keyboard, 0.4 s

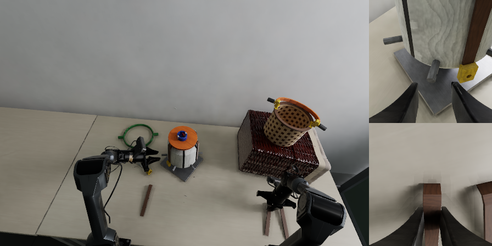R 429 937 309, -6 98 -17, 94 0 -34, 15. L -115 867 533, 85 43 30, 34 -1 -94, 33. Camera 962, 2 75 66, 100 -3 0

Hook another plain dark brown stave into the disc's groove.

R> a60 r46 w33 i10 q5 j5 x15
